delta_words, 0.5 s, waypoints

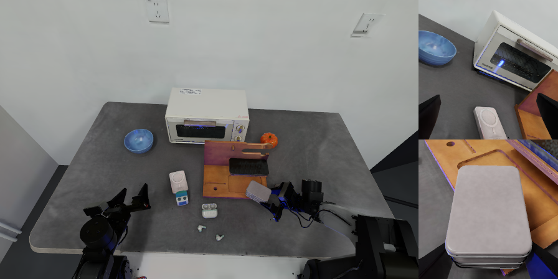R 250 777 347, -69 59 43, 54 0 84, 59. L -224 626 302, 16 16 97, 87 -50 -6, 88. Camera 812, 2 77 64, 100 -3 0

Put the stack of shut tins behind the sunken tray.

R away 55 tipaway 1 ccw 1 close 41 L right 0
